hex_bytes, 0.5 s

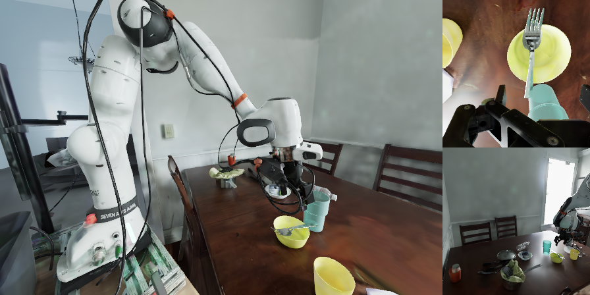R 234 295 426, 20 98 5, -24 0 97, 88. Camera 457, -1 22 98, 100 4 0

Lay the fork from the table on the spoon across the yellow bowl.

7FF7F5804800800800009
